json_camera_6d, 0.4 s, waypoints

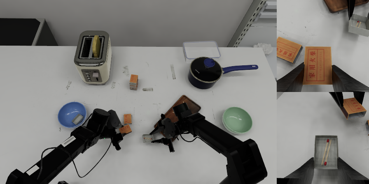R 65 209 878, -83 41 39, -17 -84 51, 33. L -70 176 874, 62 11 78, 44 77 -46, 37. Camera 902, 1 -50 -87
{"right": {"position": [0.065, 0.209, 0.878], "rotation": [-0.537, -0.353, -0.766, -0.172, -0.843, 0.510], "gripper": 0.033}, "left": {"position": [-0.070, 0.176, 0.874], "rotation": [0.656, -0.622, -0.427, 0.437, 0.774, -0.458], "gripper": 0.037}}

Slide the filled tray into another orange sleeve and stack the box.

{"right": {"position": [0.072, 0.203, 0.875], "rotation": [-0.398, -0.373, -0.838, -0.258, -0.832, 0.492], "gripper": 0.032}, "left": {"position": [-0.022, 0.196, 0.857], "rotation": [0.723, -0.346, -0.598, -0.018, 0.856, -0.517], "gripper": 0.035}}
